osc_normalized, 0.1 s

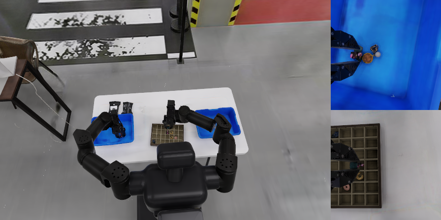R 460 -18 92, 6 4 -100, -14 -99 -4, 17. L 444 343 23, 0 0 -100, 22 -98 0, 26. Camera -160 44 1437, 50 -3 -87, -7 -100 0

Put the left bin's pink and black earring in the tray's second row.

[0.010, 0.154, -0.020, 0.000, -0.018, -0.003, 0.96, 0.000, 0.000, 0.000, 0.000, 0.000, 0.000, 0.50]
